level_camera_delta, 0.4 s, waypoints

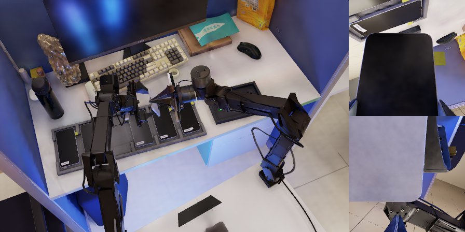R -80 936 623, -98 15 -14, 18 33 -93, 0. L -88 1028 674, 76 55 35, -18 -33 93, 76. Camera 1209, -1 86 52, 100 1 0

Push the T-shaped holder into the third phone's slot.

R501513504500500500500 L500500500500500500486
